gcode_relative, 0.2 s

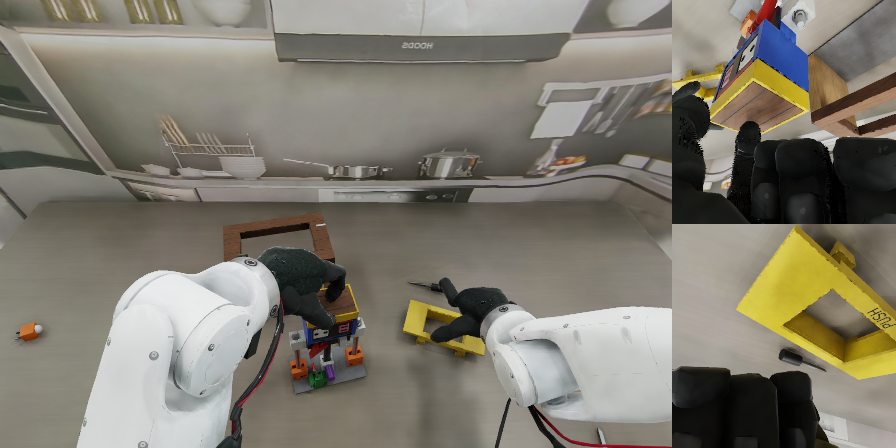R 498 -233 61, 9 35 -93, -96 28 1, 88, tips -61 -98 178, -57 -211 179, -15 -132 119, 0 -126 108, 13 -127 98. L 402 5 237, -12 -61 -78, 99 1 -16, 29, tips -12 136 189, -11 175 184, -9 142 118, 2 139 106, 16 129 87. Camera 96 -6 694, 72 1 -69, 3 -100 1

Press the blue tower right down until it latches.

T1 G91 G1 X-0.3 Y-4.2 Z-4.2 A-0.8 B-1.4 C-0.3 S89.0
T2 G91 G1 X0.0 Y0.0 Z0.0 A0.0 B0.0 C0.0 S30.5
